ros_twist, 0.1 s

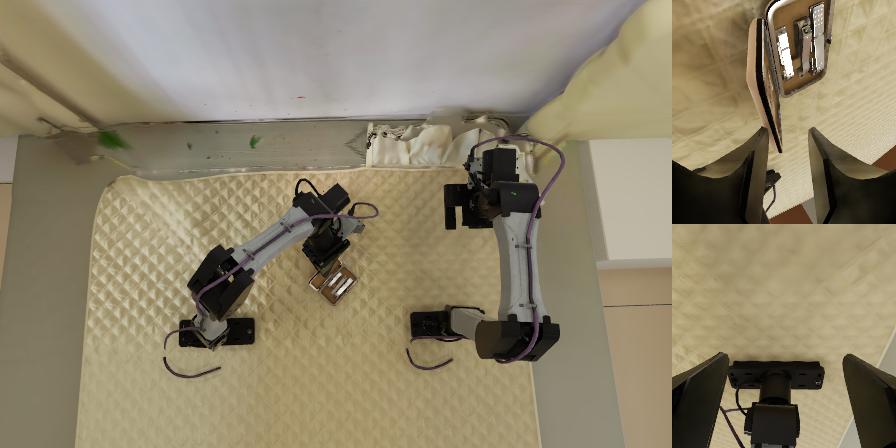R 242 -329 187, 16 0 -99, 0 -100 0, 86. L 155 20 78, -44 -27 -85, -65 -55 51, 30. Camera 70 -11 1111, 19 -1 -98, -3 -100 0

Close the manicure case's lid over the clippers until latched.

right_twist: {linear: {x: 0.000, y: 0.000, z: 0.000}, angular: {x: 0.00, y: 0.00, z: 0.00}}
right_gripper: {position: 0.087}
left_twist: {linear: {x: -0.018, y: -0.014, z: 0.008}, angular: {x: 0.00, y: 0.03, z: 0.01}}
left_gripper: {position: 0.030}
